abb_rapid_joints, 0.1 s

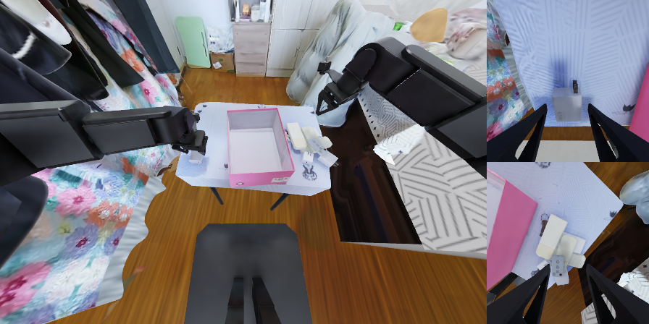R joints -60 46 58 -90 -69 -4 88, 610 -259 154, 16 10 -98, 54 -84 0, 56. L joints 65 -42 -91 106 85 57 -68, 512 207 36, 1 1 -100, -12 -99 -1, 64. Torso joints 120. Base. Camera 220 24 472, 49 0 -87, 0 -100 0
T_ROB_R: MoveAbsJ [-60.0,45.9,57.9,-90.3,-68.9,-4.3,88.5], vmax, fine, tool0;
T_ROB_R: g_MoveTo 55.9;
T_ROB_L: MoveAbsJ [64.5,-42.3,-90.9,105.6,84.9,57.4,-67.8], vmax, fine, tool0;
T_ROB_L: g_MoveTo 64.1;
Set_torso [120.0];
Set_base [0.0,0.0,0.0];

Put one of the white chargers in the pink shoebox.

T_ROB_R: g_MoveTo 56.2;
T_ROB_L: MoveAbsJ [63.9,-42.2,-90.9,105.0,84.9,56.9,-67.3], vmax, fine, tool0;
T_ROB_L: g_MoveTo 65.7;
Set_base [-0.2,0.0,0.0];
